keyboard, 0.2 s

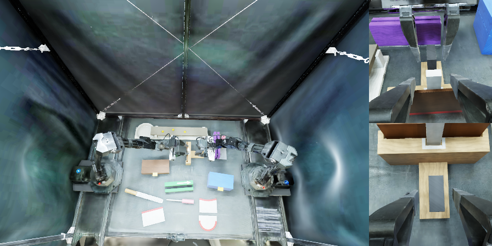R 117 1177 374, -64 76 1, 2 0 100, 40. L 32 1141 377, 95 31 -1, -1 0 -100, 41. Camera 1239, 1 90 44, 100 -2 0

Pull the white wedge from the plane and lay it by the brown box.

R> x40 L> x41
